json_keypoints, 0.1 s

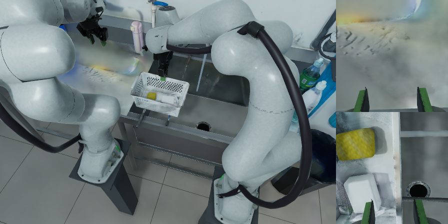R 416 140 492, -11 2 -99, 99 1 -11, 44. L 399 459 641, 20 0 -98, 0 -100 0, 54. Camera -363 -107 1313, 56 16 -81, 28 -96 0
{"right": {"points": [429.0, 138.1, 611.5, 383.9, 140.0, 495.8, 447.8, 140.6, 488.7]}, "left": {"points": [374.0, 459.1, 758.6, 398.5, 422.3, 641.1, 398.7, 496.1, 641.1]}}

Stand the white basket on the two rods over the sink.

{"right": {"points": [433.8, 136.5, 669.5, 387.7, 138.2, 554.2, 451.1, 138.5, 546.6]}, "left": {"points": [374.1, 459.1, 758.7, 398.5, 422.0, 641.2, 398.7, 496.2, 641.2]}}
